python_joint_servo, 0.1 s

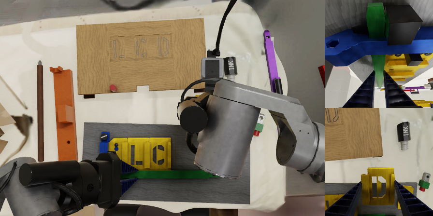R joints -64 -43 64 -107 -53 87 -13, 369 -115 85, 25 -4 -97, -2 -100 4, 67. L joints -13 48 -44 -118 58 57 -46, 207 52 15, 0 -54 -84, 100 0 0, 19. Camera 304 1 749, 10 -3 -100, 0 -100 3
right.servo_j([-1.113, -0.750, 1.124, -1.867, -0.924, 1.524, -0.233])
right.gripper.move(0.067)
left.servo_j([-0.225, 0.837, -0.760, -2.059, 1.019, 0.989, -0.802])
left.gripper.move(0.019)

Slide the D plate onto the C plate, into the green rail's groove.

right.servo_j([-1.110, -0.696, 1.151, -1.854, -0.888, 1.528, -0.200])
right.gripper.move(0.025)
left.gripper.move(0.000)
